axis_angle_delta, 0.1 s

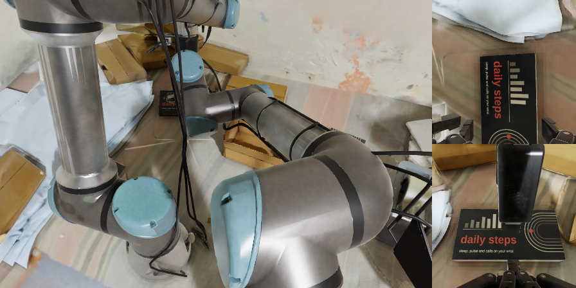R 353 582 91, 34 45 -83, 74 -67 -6, 1. L 412 649 106, -17 -11 -98, 65 73 -20, 87. Camera -117 -1 702, 49 47 -73, 69 -72 0

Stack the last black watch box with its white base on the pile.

right position: 0.1 0.1 -0.3; rotation: -0.43 -0.28 -0.86 0.1; gripper: 0.0
left position: -0.1 0.0 -0.3; gripper: 8.7
